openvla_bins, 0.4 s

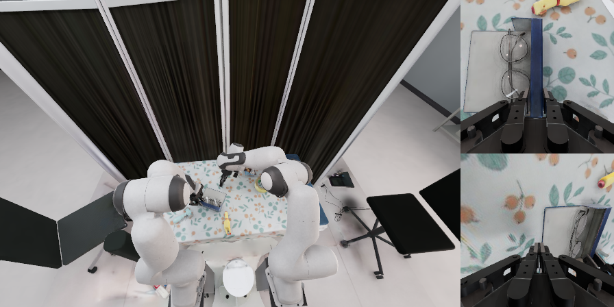R -63 218 1224, -34 83 45, -27 38 -89, 1. L -194 322 1151, 37 69 62, -34 73 -59, 19. Camera 1133, -2 -64 -77

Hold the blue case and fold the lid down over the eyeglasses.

128 128 128 128 128 128 1 125 133 121 164 138 118 0
